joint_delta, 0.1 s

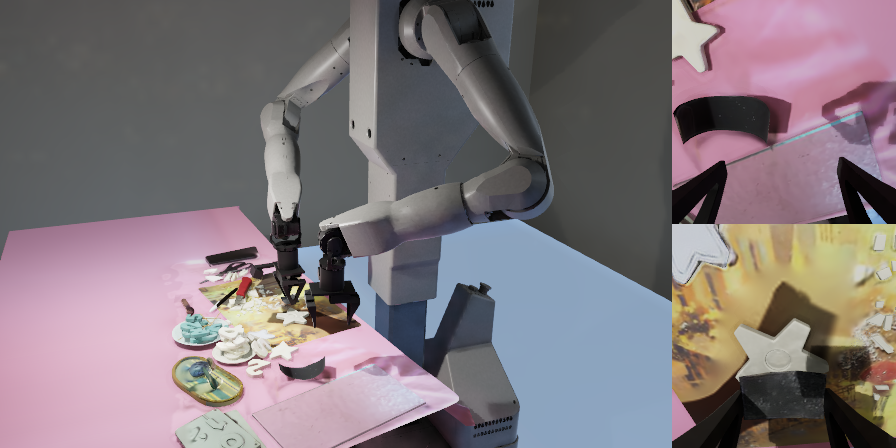R joints -43 -26 100 86 -128 -12 -59, 347 12 69, -1 4 -100, 0 -100 -4, 56. L joints -9 50 -33 -105 -46 24 66, 319 288 128, 1 1 -100, -98 17 -1, 79. Torso joints -144. Base. Head 0 66. Camera 764 1592 878, -31 -89 -34, -94 33 0

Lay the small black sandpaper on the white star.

R504508501494501503500495 L500500500500500500500501
